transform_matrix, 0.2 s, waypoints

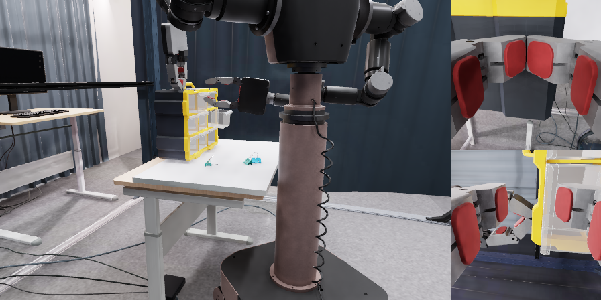R 434 173 315, 64 75 13, 7 11 -99, 54. L 463 289 311, 11 -9 -99, -70 70 -14, 3. Camera -808 679 355, 88 -42 -23, -43 -90 0
right matrix: 0.761 0.074 0.645 0.434 -0.649 0.110 0.753 0.173 -0.015 -0.991 0.132 0.315; gripper: 0.054
left matrix: -0.704 -0.702 0.109 0.463 -0.710 0.698 -0.093 0.289 -0.010 -0.143 -0.990 0.311; gripper: 0.003

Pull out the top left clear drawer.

right matrix: 0.737 0.085 0.670 0.424 -0.675 0.116 0.728 0.163 -0.016 -0.990 0.143 0.314
left matrix: -0.697 -0.708 0.113 0.463 -0.717 0.691 -0.090 0.289 -0.014 -0.143 -0.990 0.311
